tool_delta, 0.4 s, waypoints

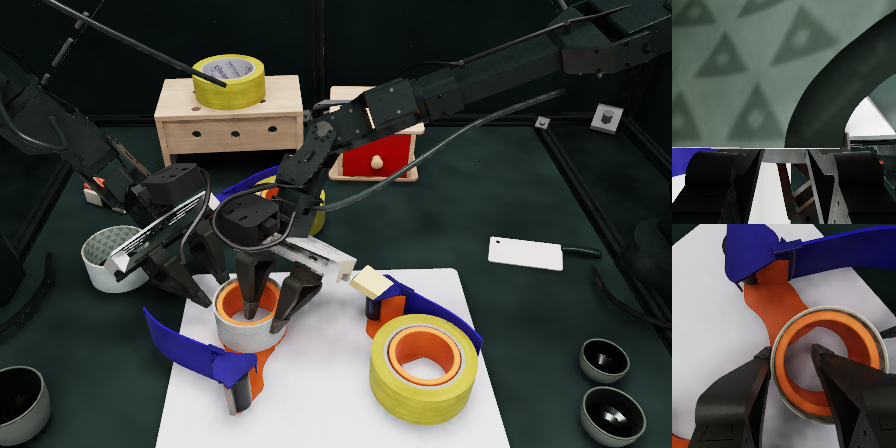R -71 461 405, -33 80 -49, -83 1 56, 32. L -138 471 452, 66 60 -45, 55 2 83, 29. Camera 510, 1 63 77, 100 -2 0

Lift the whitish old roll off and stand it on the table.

R496511496500500500501 L489500508501499502501
